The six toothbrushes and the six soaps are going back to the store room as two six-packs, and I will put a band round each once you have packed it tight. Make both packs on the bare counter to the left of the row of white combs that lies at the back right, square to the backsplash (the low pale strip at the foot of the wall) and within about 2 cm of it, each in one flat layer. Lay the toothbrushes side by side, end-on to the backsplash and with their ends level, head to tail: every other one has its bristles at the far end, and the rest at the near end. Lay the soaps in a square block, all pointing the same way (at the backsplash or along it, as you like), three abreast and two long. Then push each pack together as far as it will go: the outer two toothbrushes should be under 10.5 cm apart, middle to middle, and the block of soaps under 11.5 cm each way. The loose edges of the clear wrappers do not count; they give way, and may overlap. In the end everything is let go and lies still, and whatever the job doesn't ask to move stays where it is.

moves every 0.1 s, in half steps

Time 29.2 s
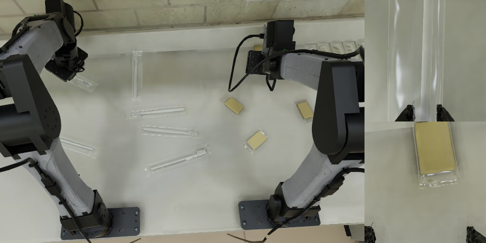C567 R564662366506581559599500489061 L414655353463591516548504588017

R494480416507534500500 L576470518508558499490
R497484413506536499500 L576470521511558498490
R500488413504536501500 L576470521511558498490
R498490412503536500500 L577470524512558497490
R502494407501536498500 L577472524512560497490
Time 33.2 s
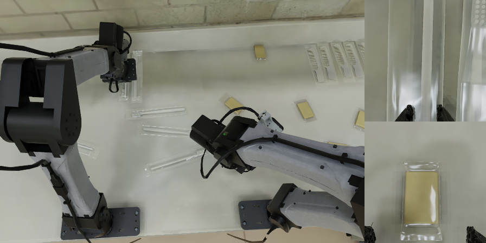C567 R551659299548578539562501421062 L453671362497591541600500506017

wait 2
R511520508
R518534516
R518542526
R508536533
R500532537504494505500
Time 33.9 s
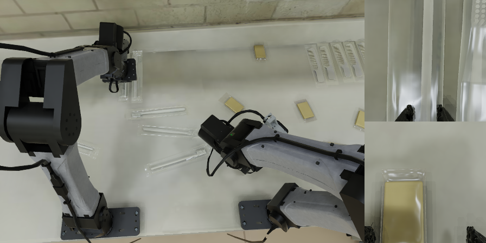C567 R556665299550578537560499420062 L453671362497591541600500506017

R497528535504494505500
R493520530502494504500
R491518526503494502500
R489520522503494502500
R493524517
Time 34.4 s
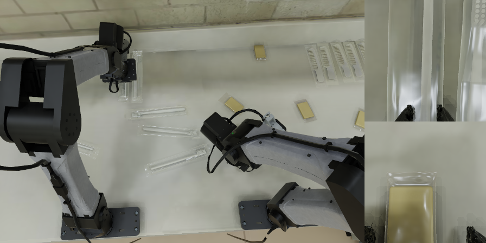C567 R556668301549579538561500421062 L453671362497591541600500506017

R494524515
R494520518
R491514518
R493510517
R494506515
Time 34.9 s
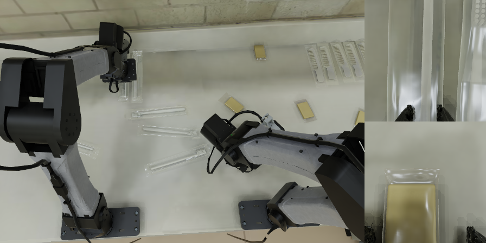C567 R556670301549579538561500421062 L453671362497591541600500506017

R495506514
R495506514
R496506512
R497504510
R497502508
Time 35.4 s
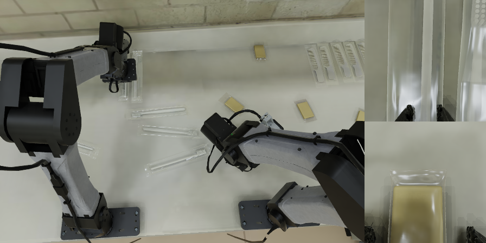C567 R556671303548579539562501422062 L453671362497591541600500506017

R496500505
hold
hold
hold
R499500502500500500460 L500500500500500500514
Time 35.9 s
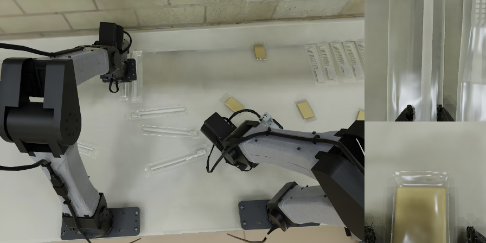C567 R556671303548578539562501422052 L453671362497591541600500506017

R500500500500500500460 L500500500500500500506
R499500502500500503460
R497500500500500503468
R498500499500500503468
R498500499499500502468
hold
R498486499 L500490500
R498472499 L501480498
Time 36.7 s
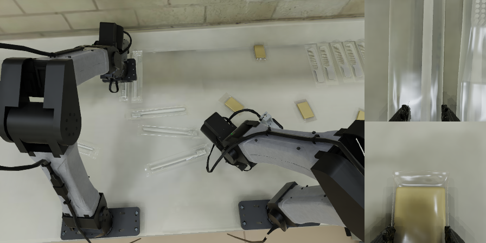C567 R556671303548578540562502422034 L453671361497591541600500506023

R499448504 L501462496
R500430510497496500490 L501444496
R500430534498486499490 L498424496
R504442552495476496490 L494406495508496499500
R506454566492468494490 L486412495511488498500
